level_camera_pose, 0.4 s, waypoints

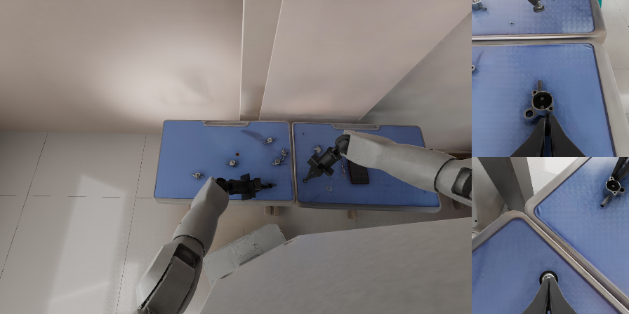R 300 934 248, -50 74 -45, -67 0 74, 2. L 120 968 217, 89 45 9, 5 9 -99, 5. Base. Head -26 70. Camera 975, 0 94 34, 100 0 0
R575734312450574455433500574002 L530742304589545509505509401005 B500500500 E500500

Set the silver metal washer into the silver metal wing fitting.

R560733311429568482473498596000 L530742304589545509505509401003
